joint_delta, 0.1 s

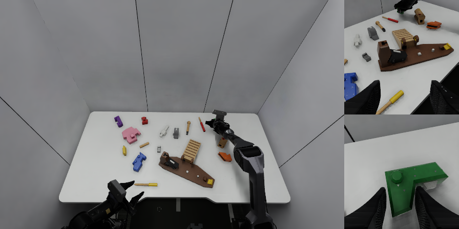R joints 12 137 -99 -54 23 67, 595 -251 44, 69 -15 -71, -21 -98 0, 29. L joints -35 9 -15 -9 37 12, 124 186 214, 65 -62 -44, -69 -72 0, 52. Camera -101 59 970, 63 -2 -77, 0 -100 2

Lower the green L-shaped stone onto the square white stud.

R526474504494521453471 L500500500500500500501
